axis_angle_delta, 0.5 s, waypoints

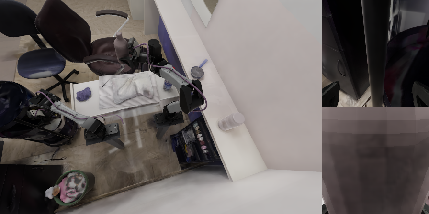R 309 -1 347, 40 91 -8, 92 -40 -1, 65. L 218 717 -119, -48 84 -24, 87 49 -3, 74. Camera -249 3 899, 35 -21 -91, -26 -96 12

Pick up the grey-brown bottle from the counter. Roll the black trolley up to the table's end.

right position: 0.0 0.0 0.0; gripper: 5.6
left position: -1.2 2.5 0.2; rotation: 0.08 -0.13 -0.99 4.3; gripper: 4.2
